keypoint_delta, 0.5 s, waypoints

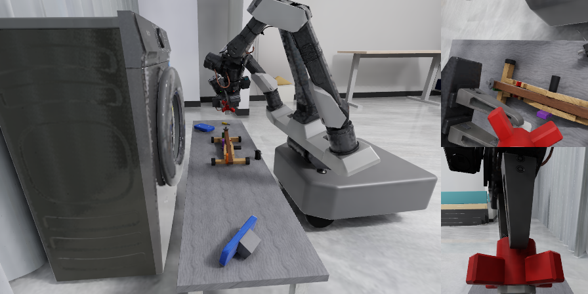R 28 236 1009, 7 17 -98, -100 0 -8, 19. L 31 201 971, -5 78 63, 27 62 -74, 28. Camera 770, 0 37 93, 100 1 0

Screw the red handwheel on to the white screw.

R499499499482498498520498501 L499500500503513484498488514
